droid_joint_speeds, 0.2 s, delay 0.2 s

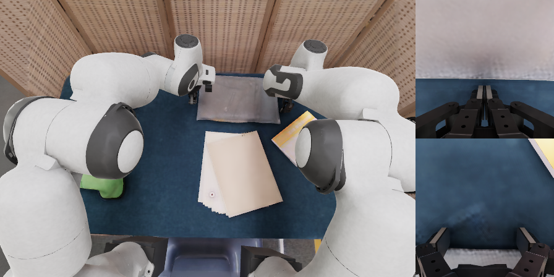R joints -1 44 -2 -96 2 140 36, 672 -288 10, -1 0 -100, -100 -8 1, 74. L joints -6 42 -9 -99 9 139 23, 645 93 26, -1 0 -100, -100 -5 1, 2. Camera 154 -17 858, 36 4 -93, 9 -100 -1

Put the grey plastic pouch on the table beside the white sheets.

[0.03, -0.01, 0.00, -0.01, 0.00, 0.00, 0.02, 0.12, -0.02, 0.02, 0.01, 0.02, 0.00, 0.00, -0.01, 1.00]
